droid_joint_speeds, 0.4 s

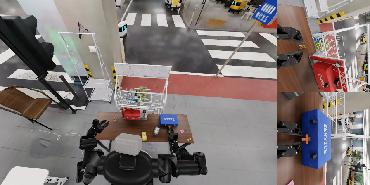R joints -21 -77 91 -96 -71 -44 -24, 425 -426 80, 92 1 -39, 1 -100 0, 20. L joints 19 21 27 -153 3 79 -46, 405 301 246, 76 -31 -57, -37 -93 0, 25. Camera -45 -56 1357, 62 2 -79, 5 -100 1

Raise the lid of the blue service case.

[0.04, -0.06, 0.02, -0.08, 0.07, -0.05, -0.06, 0.74, 0.00, 0.00, 0.00, 0.00, 0.00, 0.00, 0.00, 0.73]
